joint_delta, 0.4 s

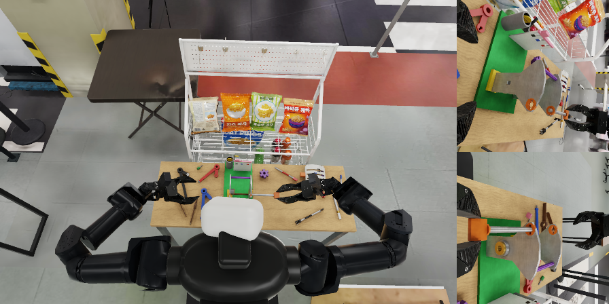R joints 125 -100 -90 -95 -47 -22 54, 354 -224 149, 3 87 -49, 100 -2 1, 30. L joints -4 72 -31 -112 43 4 -40, 384 152 147, 24 -85 -47, -96 -28 0, 79. Camera -112 20 1347, 50 -1 -86, 0 -100 1

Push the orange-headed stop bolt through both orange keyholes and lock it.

R499499499486504509488470 L500500500500500500500501
